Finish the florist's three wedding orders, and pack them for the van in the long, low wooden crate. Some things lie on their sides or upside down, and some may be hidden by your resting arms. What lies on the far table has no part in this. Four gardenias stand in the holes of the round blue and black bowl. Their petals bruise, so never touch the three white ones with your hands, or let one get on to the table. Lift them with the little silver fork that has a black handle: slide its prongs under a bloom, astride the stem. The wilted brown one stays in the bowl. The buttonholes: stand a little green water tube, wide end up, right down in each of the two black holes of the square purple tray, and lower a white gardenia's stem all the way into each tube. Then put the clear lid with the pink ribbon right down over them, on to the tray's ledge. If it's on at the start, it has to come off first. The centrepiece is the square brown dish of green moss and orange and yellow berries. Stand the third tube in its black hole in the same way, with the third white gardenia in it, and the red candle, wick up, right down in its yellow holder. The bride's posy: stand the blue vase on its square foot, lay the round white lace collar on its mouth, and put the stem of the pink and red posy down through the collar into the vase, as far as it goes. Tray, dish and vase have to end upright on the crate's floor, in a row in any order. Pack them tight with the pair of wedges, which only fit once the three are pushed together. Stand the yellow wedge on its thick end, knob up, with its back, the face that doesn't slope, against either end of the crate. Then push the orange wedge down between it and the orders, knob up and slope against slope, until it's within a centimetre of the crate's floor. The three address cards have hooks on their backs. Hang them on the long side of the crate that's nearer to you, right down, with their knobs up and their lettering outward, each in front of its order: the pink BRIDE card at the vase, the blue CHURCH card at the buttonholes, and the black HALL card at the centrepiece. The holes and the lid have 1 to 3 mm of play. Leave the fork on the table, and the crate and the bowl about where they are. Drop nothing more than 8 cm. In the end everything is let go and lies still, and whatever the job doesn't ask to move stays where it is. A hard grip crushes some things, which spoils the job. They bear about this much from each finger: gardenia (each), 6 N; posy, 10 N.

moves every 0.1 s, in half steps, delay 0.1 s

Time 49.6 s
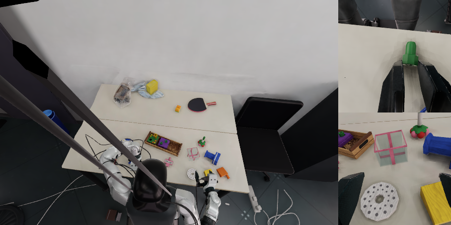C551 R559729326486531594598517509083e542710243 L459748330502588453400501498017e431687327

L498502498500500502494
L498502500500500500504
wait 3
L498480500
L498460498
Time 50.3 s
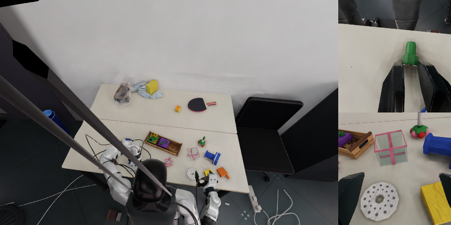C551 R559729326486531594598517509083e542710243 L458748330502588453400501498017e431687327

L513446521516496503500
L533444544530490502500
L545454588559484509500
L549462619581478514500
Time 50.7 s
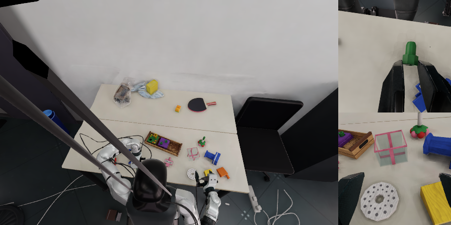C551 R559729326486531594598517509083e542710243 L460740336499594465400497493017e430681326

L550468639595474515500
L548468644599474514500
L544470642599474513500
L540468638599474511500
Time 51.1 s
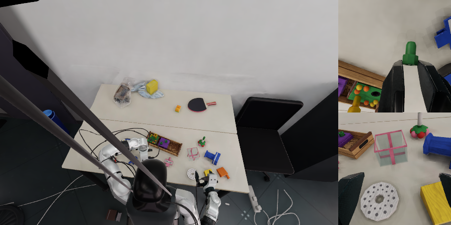C551 R559729326486531594598517509083e542710243 L468736357489598517403493477017e434677329

L530472614582478505500
L521478593568484504500
L512484569550488503500
L509486558542490502500
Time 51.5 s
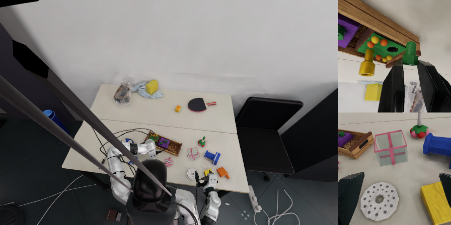C551 R559729326486531594598517509083e542710243 L473734375481580556406502465017e442681333

L507488546534492500500
L508490540530494500500
L506494534524496501500
L506496528520498501500
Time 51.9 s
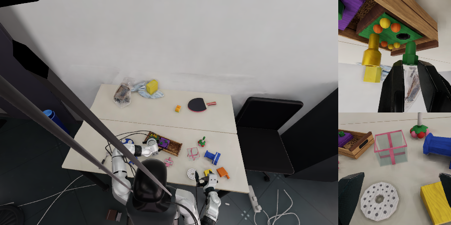C551 R559729326486531594598517509083e542710243 L475734381477569569408508462017e447685334

L503504520514498501500
L503508514510500499500
L503502510506500500500
L502494508
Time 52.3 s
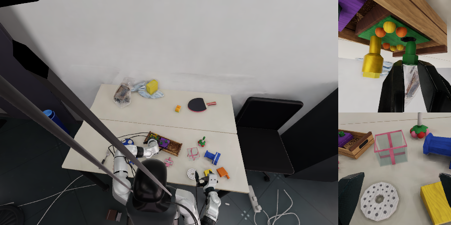C551 R559729326486531594598517509083e542710243 L475737383475564572409509461017e449688334

L506492506
L504492506
L504492506
L504492506
L502492506
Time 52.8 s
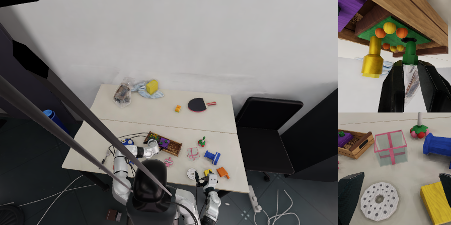C551 R559729326486531594598517509083e542710243 L475737384475564573409510460017e449688334

L504494504
L504494502
L502494502
hold
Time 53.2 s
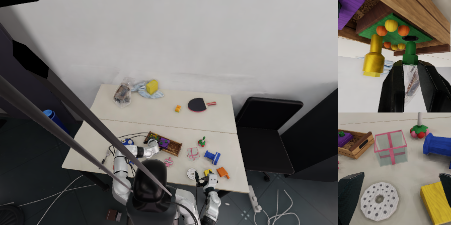C551 R559729326486531594598517509083e542710243 L475736384476563574408510461017e449688334

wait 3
L500502500
L500504500
L500506500
L500510500
L500512500
L500514498
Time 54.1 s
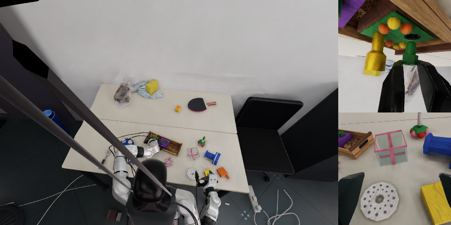C551 R559729326486531594598517509083e542710243 L476736385476563574408510461017e449688334

L498514498
L498514498
L498518500
L500520500
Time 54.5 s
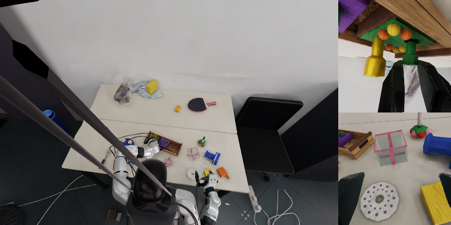C551 R559729326486531594598517509083e542710243 L476738385476563574408511461017e450689334

L498518498
L498518498
L498520498
L498516498
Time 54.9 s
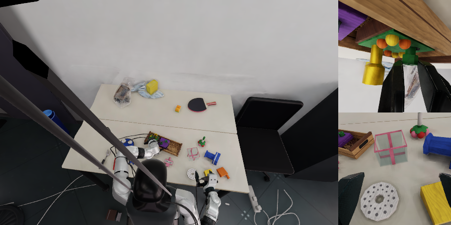C551 R559729326486531594598517509083e542710243 L476740385476563574408511461017e450691333

L498510498
L498506498
L500506498
L500508498
L498506498
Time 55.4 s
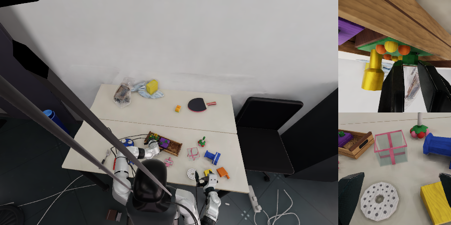C551 R559729326486531594598517509083e542710243 L476741385476563574408510461017e451692333

hold
hold
hold
L500500500502500500514
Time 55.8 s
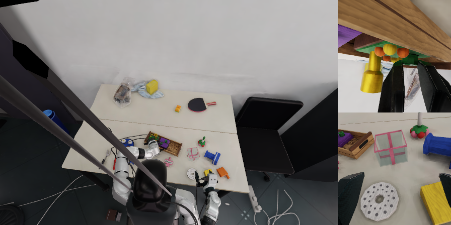C551 R559729326486531594598517509083e542710243 L476742384476563574408510461017e451692333

L500500500502500500509
hold
hold
hold
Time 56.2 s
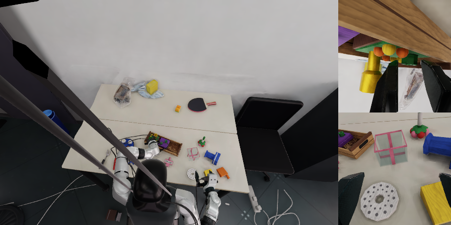C551 R559729326486531594598517509083e542710243 L475742385476562574409511461026e450692333

hold
L504488494
L505476490
L495462480497492488500
L483454475497484476500
L460460466493468448500
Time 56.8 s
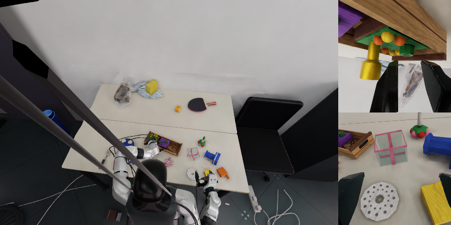C551 R559729326486531594598517509083e542710243 L474738383475563573410513458026e447690333

L444472461492456428500
L432478458493448414500
L438474459499448412500
L438470459509448411500
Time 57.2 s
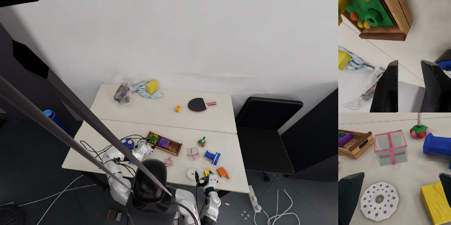C551 R559729326486531594598517509083e542710243 L460734376482575564437542434026e431689326

L438468459515448413500
L432466460525448414500
L430462462533448414500
L430460466537450418500
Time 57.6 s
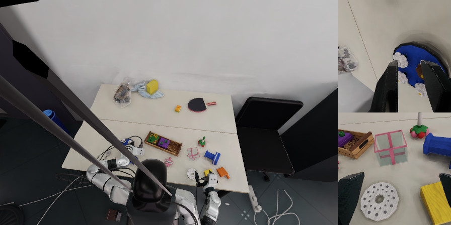C551 R559729326486531594598517509083e542710243 L444735365497576565491564424026e416693308

L431452476544454421500
L429450484542462426500
L423454484536466430500
L419464481526472432500e528528396
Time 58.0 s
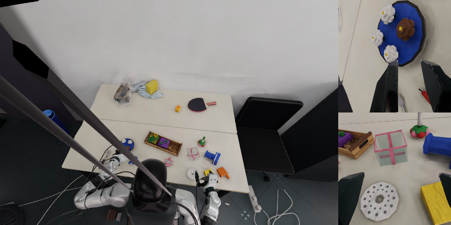C551 R559729326486531594598517509083e542710243 L430736355507565576545566439026e411698281

L420480466512476431500e532526422
L419498452500480432500
L419506444492480432500
L414512437488474429500
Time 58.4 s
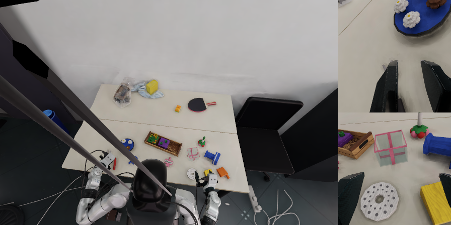C551 R559729326486531594598517509083e542710243 L416736349519556581577543453026e416703267

L410514431488468427500
L425510440493468440500
L439506453500472456500
L469498476503484476500
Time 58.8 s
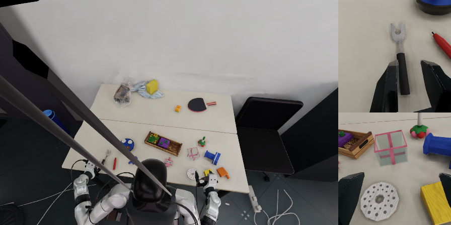C551 R559729326486531594598517509083e542710243 L402740338525553581594506467026e418704265

L485492489503494490500
L496490494
L498490496
L498490498
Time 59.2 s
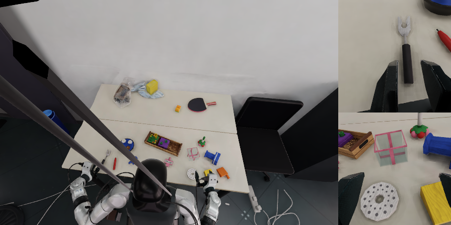C551 R559729326486531594598517509083e542710243 L399740336525551582596500471026e418704265

L498490498
L500492498
L500494498
hold
